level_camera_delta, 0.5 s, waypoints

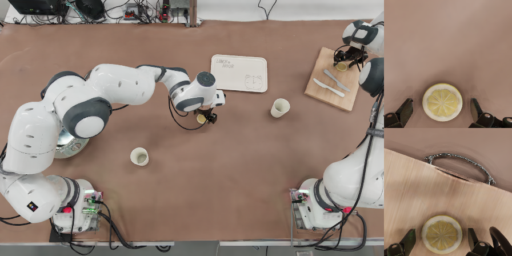R 809 1039 755, 0 100 0, 100 0 -10, 74. L 46 1059 458, 0 100 0, 81 0 -59, 80. Camera 1068, -1 93 36, 100 1 0

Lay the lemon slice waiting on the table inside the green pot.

R500500501500500500459 L501500500500500500458
